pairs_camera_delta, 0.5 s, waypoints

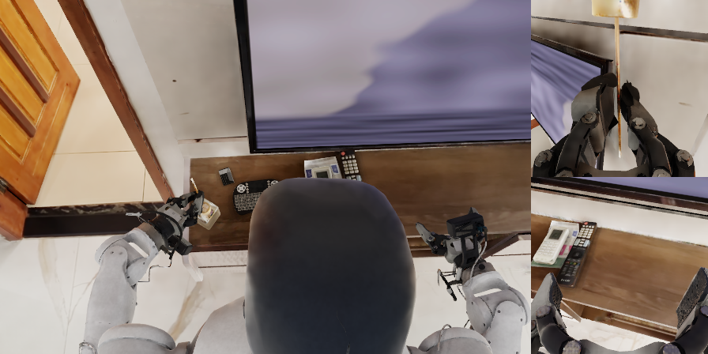R 411 89 1104, -23 -75 62, 97 -25 6, 120. L -166 48 1187, 63 -57 53, -77 -54 34, 3. Camera 1248, -2 -41 -91

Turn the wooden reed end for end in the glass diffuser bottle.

L: position x=-5 y=-29 z=-71 rotation rx=+0.9 ry=-0.4 rz=+0.1 grip=-3
